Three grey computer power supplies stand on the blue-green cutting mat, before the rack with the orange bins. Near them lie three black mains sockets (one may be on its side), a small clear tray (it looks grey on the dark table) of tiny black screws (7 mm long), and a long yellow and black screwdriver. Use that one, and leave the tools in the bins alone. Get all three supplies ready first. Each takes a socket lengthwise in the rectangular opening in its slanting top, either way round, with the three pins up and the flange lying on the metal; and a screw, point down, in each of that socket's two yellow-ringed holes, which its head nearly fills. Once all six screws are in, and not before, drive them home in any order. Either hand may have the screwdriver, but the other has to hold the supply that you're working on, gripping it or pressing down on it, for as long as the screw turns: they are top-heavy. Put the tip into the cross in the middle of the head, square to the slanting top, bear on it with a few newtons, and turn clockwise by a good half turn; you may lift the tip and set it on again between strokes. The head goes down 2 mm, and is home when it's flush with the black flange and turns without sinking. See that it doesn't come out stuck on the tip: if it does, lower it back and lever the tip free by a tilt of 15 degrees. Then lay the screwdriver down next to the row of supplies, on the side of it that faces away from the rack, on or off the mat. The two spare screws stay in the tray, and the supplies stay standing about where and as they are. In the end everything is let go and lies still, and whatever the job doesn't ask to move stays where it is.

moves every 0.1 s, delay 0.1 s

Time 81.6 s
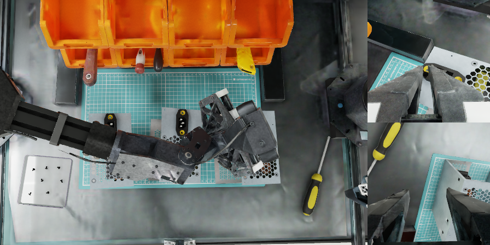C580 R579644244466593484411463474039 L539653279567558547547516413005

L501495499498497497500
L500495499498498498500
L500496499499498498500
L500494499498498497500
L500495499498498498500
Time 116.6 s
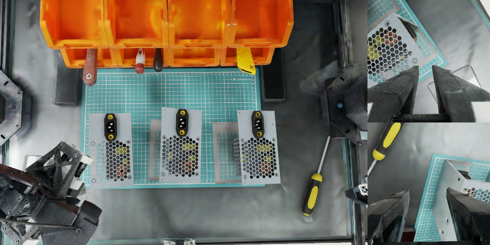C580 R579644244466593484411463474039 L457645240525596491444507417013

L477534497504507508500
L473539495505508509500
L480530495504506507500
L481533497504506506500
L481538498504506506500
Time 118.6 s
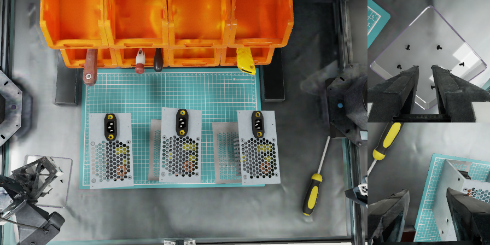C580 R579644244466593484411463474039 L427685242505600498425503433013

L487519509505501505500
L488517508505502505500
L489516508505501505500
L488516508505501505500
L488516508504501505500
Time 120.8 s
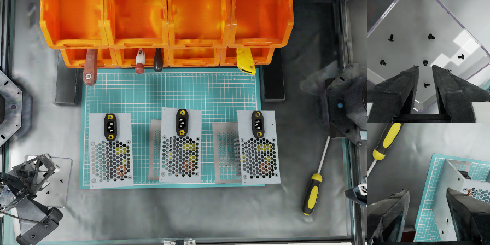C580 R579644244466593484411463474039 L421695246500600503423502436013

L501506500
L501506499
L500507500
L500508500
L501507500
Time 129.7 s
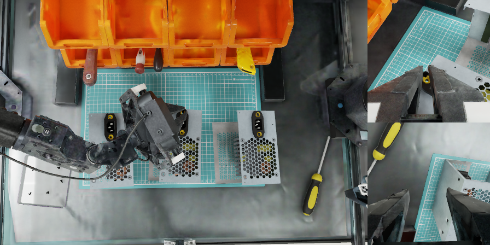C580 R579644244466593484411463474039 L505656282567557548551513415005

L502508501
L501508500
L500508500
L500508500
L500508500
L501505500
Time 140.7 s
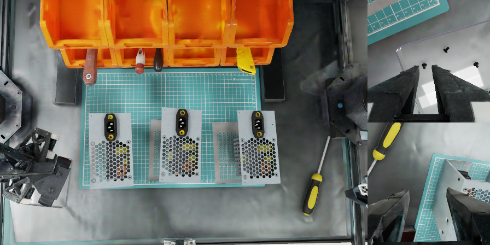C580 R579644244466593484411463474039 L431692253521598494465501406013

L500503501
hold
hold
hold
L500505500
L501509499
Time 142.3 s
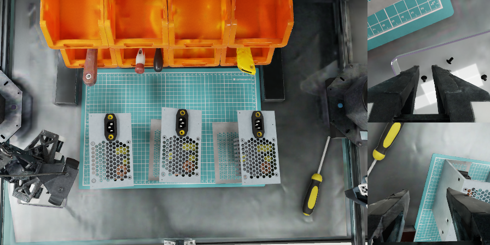C580 R579644244466593484411463474039 L432699253521598494465501406013

L498501502
L498501502
L498501502
hold
hold
hold
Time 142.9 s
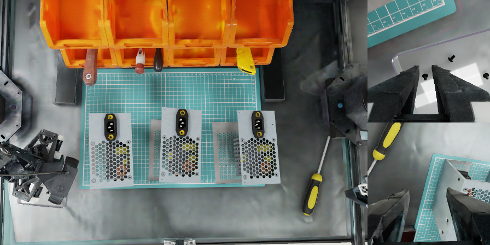C580 R579644244466593484411463474039 L431699254520598494466501406013

hold
L500499500500499499493
L500499500500499499493
hold
hold
hold
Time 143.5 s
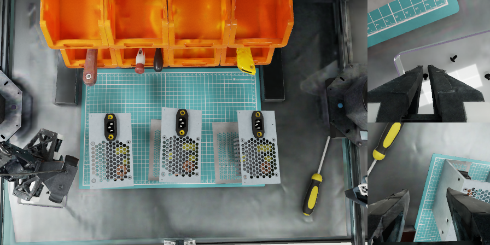C580 R579644244466593484411463474039 L431699254521598494467502406005

hold
L502482498500501499507
L505464496501501499500
L520454485502500492500
L531453475503499486500
L537454468503499481500
L539455464502499478500
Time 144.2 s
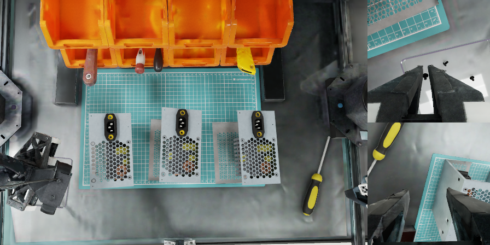C580 R579644244466593484411463474039 L438683249533595499470509405005

L538454463499498477500
L537455463497497478500
L538455467495496479500
L539456470495495479500
L545457479494492480500
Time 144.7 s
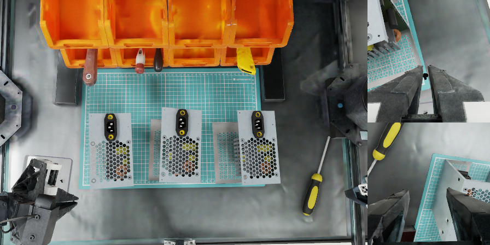C580 R579644244466593484411463474039 L452667236558581498480513403005

L550458487494491481500
L549468501495490486500
L547476512497490490500
L543483518498490492500
L541486522499490494500
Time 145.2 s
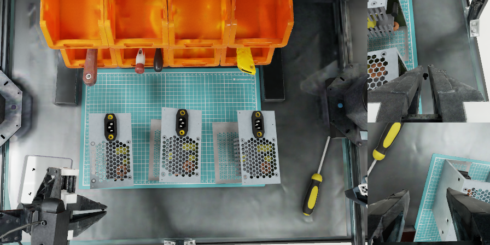C580 R579644244466593484411463474039 L470654235573568502495509401005

L539489525499490495500
L538490527499491495500
L536491529500491496500
L534490531500491496500
L533490532500491496500
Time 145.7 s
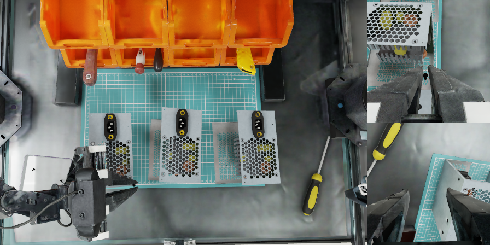C580 R579644244466593484411463474039 L484652247576564512509508401005

L532490533500492496500
L530490533500492496500
L527491530501493496500
L522492523501495496500
L516496519501496497500
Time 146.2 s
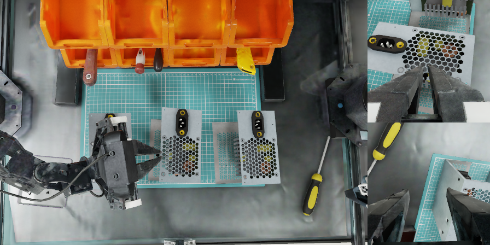C580 R579644244466593484411463474039 L494651262576562522522508403005

L513499516500496497500
L511501514500496497500
L509502513500497498500
L507502511
L505503511501498499500
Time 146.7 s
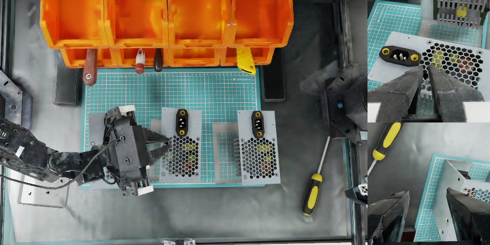C580 R579644244466593484411463474039 L497653266576560524525507403005

L505502510
L505503510501498499500
L505502510
L504501508
L503500506
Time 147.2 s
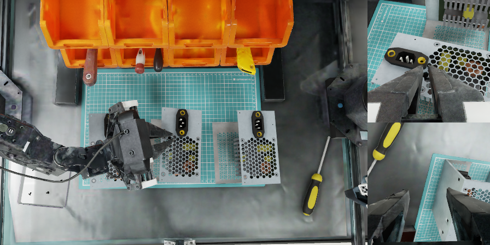C580 R579644244466593484411463474039 L499654269576560525527507404005

L502499504
L503499504
L502499504
L503498504
L502498503
L502498502
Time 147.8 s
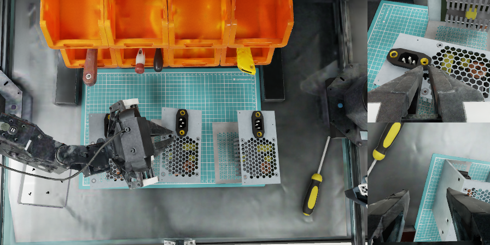C580 R579644244466593484411463474039 L499655270576559526527508404005

L502498501
L501498500
L501498499
L501498499
L501498499
hold
L501498499
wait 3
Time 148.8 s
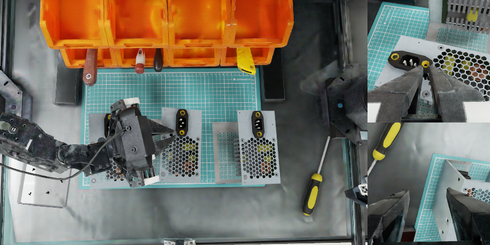C580 R579644244466593484411463474039 L499654270576559526527507404005

hold
L505502501
L510503503
L512505505
L511505505
L508503503
L507504502
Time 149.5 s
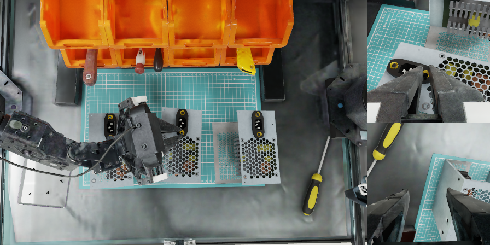C580 R579644244466593484411463474039 L503656271576559527528507404005

L506505502
L506507503
L505505503
L503503502
hold
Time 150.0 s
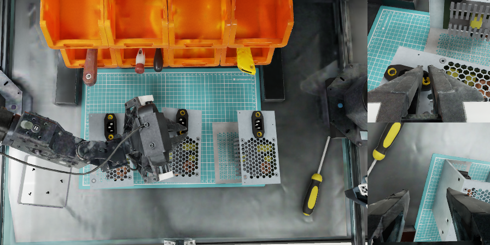C580 R579644244466593484411463474039 L505658272576559527528508404005

hold
hold
L500502501
L500504501
L499505501
L499505501
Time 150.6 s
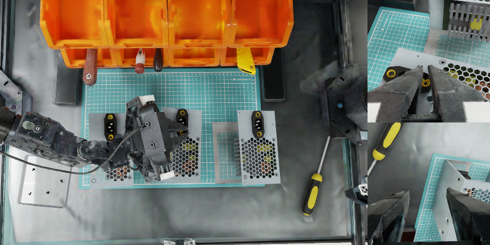C580 R579644244466593484411463474039 L506658272576559526528507404005

L498506501
L497506501
L496506502
L496506502
L496506502
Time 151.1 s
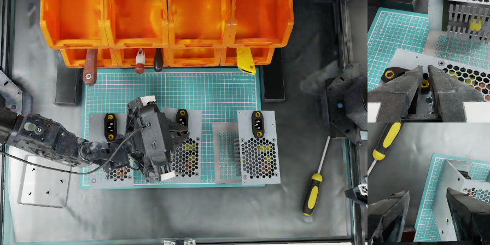C580 R579644244466593484411463474039 L506658272577558526528507404005

L496505502
L496505502
L497504501
L499502501
hold
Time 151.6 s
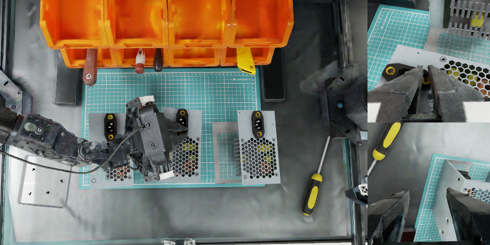C580 R579644244466593484411463474039 L505659272576559526528507404005

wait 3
L499500499
L498499498
L498499498
L499498497
L499498498
L499498498
L499498498
L500498498
hold
L500498498
hold
hold
L500499500500500499514
L501498499500500499508
hold
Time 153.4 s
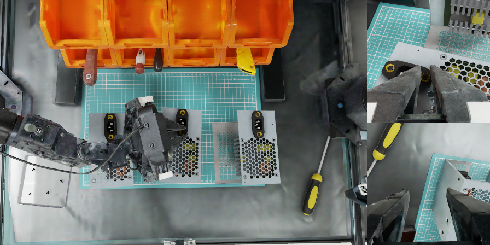C580 R579644244466593484411463474039 L505660272576559527528508404012

hold
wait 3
L498493499
L495487498
L492487498
L491491496
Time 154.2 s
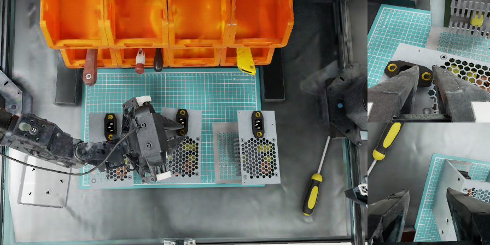C580 R579644244466593484411463474039 L504657272576559527528507404013

L491495498
L491498498
L491499498
L491500498
L493500499
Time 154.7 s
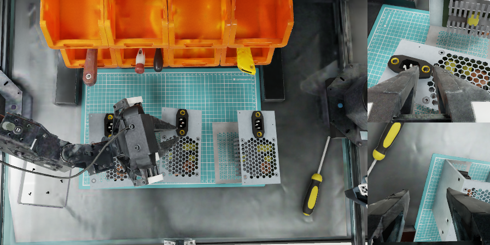C580 R579644244466593484411463474039 L501654270577558527528507404013

L495502499
L497502500
L498502500
L499502500
L499503500
L499502500
L499502500
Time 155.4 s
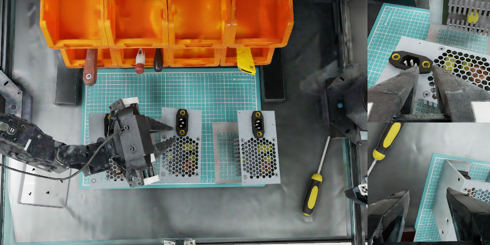C580 R579644244466593484411463474039 L499654270577558527528507404013

L499503500
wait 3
L489484496497496502500
L478466492494491504500
L469463486491490506500
L466470484489490507500
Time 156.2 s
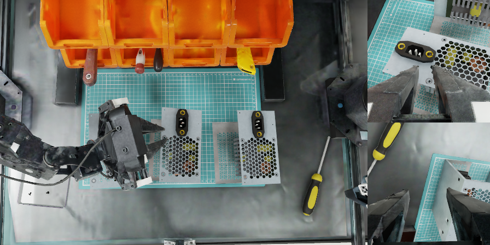C580 R579644244466593484411463474039 L492648268571564530534505406013

L467480484489491508500
L467486484489494509500
L465489482490496510500
L465490481490497510500
L465496480490498511500
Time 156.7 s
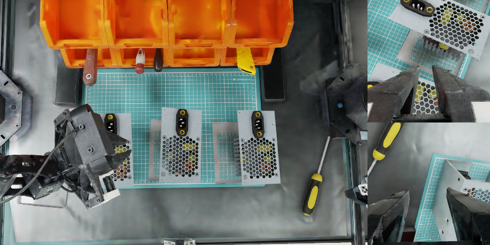C580 R579644244466593484411463474039 L477643262559577526542498409013

L465502480491499511500
L466505481491500512500
L466513483492501512500
L466519485493501513500
L465523485494501513500
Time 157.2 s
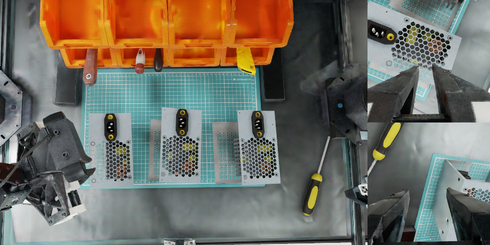C580 R579644244466593484411463474039 L460646253543589514544493410013

L477516490496501509500
L480520492496500508500
L478527494496499509500
L474533492496499510500
L482523493497499507500
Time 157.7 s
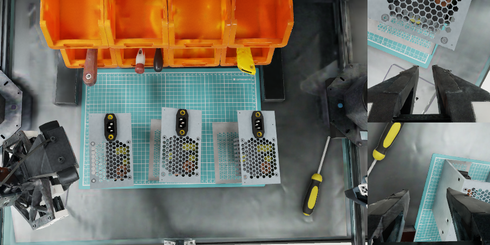C580 R579644244466593484411463474039 L450655250531595508544493410013

L482525496497498506500
L481530498497497507500
L476536499497497508500
L484526499498497506500
L482526500498496506500
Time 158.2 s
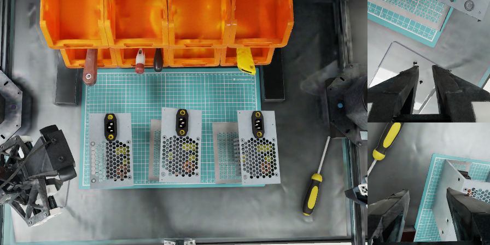C580 R579644244466593484411463474039 L441666249521598504546493412013

L478530502498495508500
L473536502497495509500
L481527502498496507500
L480526504499495507500
L475529506500494508500
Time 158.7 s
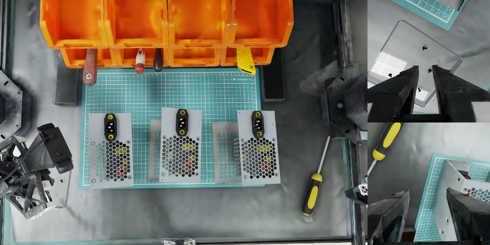C580 R579644244466593484411463474039 L432676249513599500551494414013

L472532507500494509500
L478526505500495507500
L481522506500495506500
L482519506500495506500
L482518507501495506500
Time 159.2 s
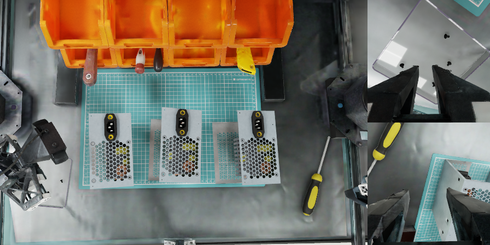C580 R579644244466593484411463474039 L423686251505600499557496418013

L485516506501496505500
L487514506501496504500
L489513505501497504500
L490511504501497504500
L490511504501497504500
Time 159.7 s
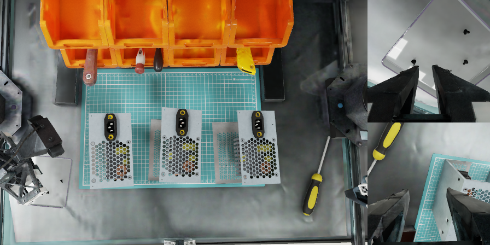C580 R579644244466593484411463474039 L418690253500600498561498420013

L491510505502497503500
L490511505502497503500
L493509504502498503500
L495507503501498503500
L496505502501498503500
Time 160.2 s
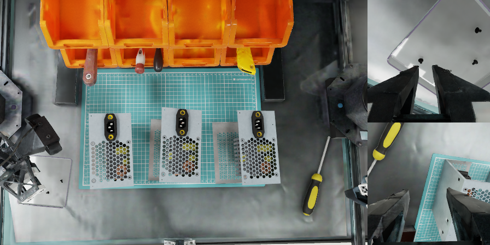C580 R579644244466593484411463474039 L416692254499600498562499422013

L497505503502499502500
L497505503
L497505503
L498504502
L499502501
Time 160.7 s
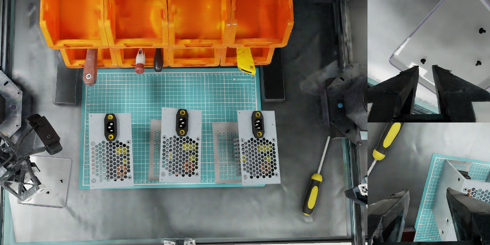C580 R579644244466593484411463474039 L415693254498600499562501422013

hold
hold
hold
L499506500
L499510501500499501500
L499511500
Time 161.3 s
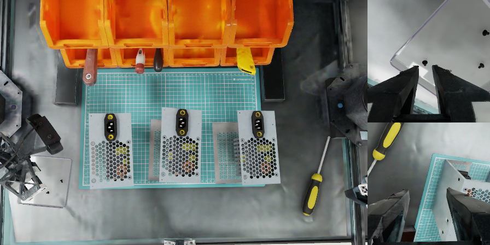C580 R579644244466593484411463474039 L415695254497600499563502422013

L500509500
L500509500
L500508500
L500508500
L500507500
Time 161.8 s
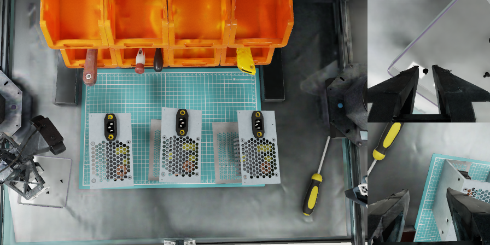C580 R579644244466593484411463474039 L415699254496600499563502423013

L500504500
hold
hold
hold
L500500500500500500492
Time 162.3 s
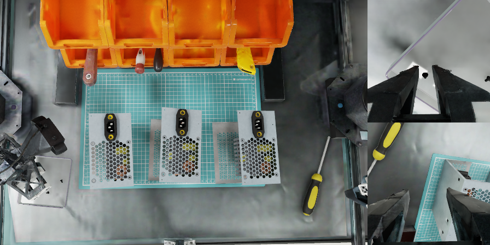C580 R579644244466593484411463474039 L415700254496600499564502423013

L500500500500500500492
hold
hold
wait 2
L502481500501502499507
L504462500502503498500
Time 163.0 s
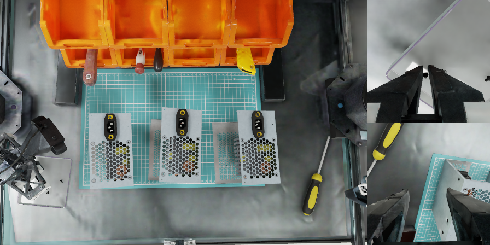C580 R579644244466593484411463474039 L414699255496600500563503422005

L513453500505508494500
L521454500508513491500
L526457500510514488500
L529458501511514486500
L531456502511512484500
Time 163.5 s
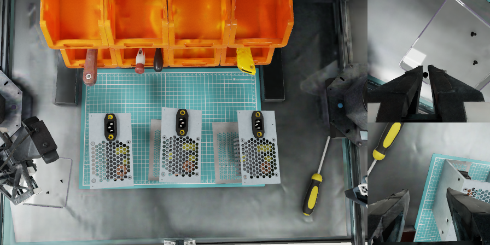C580 R579644244466593484411463474039 L421681257508599513550507413005

L533453501511511483500
L533448502511509482500
L532444502511508481500
L531440503510505479500
L529437503510503478500
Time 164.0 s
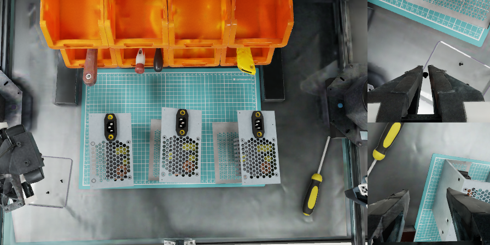C580 R579644244466593484411463474039 L434661260533590529539514409005

L527433505509501477500
L525431506508500477500
L524432509506498477500
L523434511505496476500
L527447513504495477500
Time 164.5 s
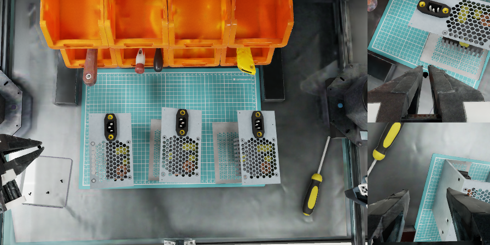C580 R579644244466593484411463474039 L444636264558571541544515412005

L532458514504494477500
L525473510503496483500
L524494509502497490500
L525512509501498495500
L528523511501499496500
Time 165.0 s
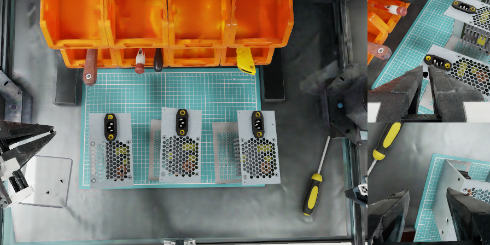C580 R579644244466593484411463474039 L454630269568557547551510414005

L524529513501499498500
L520532513500500500500
L517530513500500501500
L512520510
L507516507500500500500
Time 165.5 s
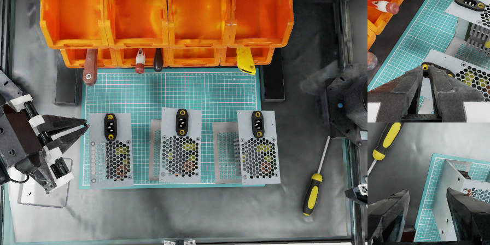C580 R579644244466593484411463474039 L461644274567558547551511415005

L504515505
L503515505
L503512504499499499500
L503509504
L503506503
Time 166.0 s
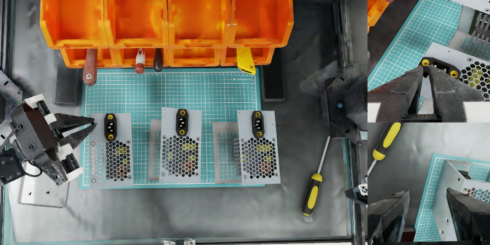C580 R579644244466593484411463474039 L462651275566559547551511414005

L503505503500500499500
L502504503
L503504503
L502504503
L503501502
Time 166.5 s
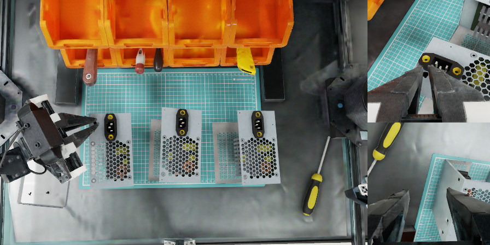C580 R579644244466593484411463474039 L462655276566560546550511414005

L502498502
L502497502
L503497502
L503496502
L503496502
L502497501
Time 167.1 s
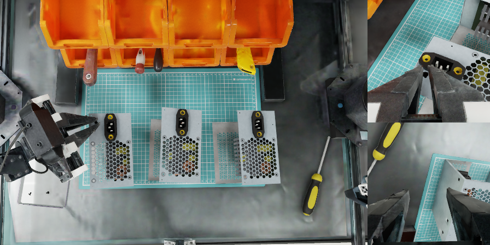C580 R579644244466593484411463474039 L462656276566559546550511414005

L501497500
L501497500
L501498500
L501498499
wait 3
L501499499
hold
hold
L505501502
L509503504
L511504506
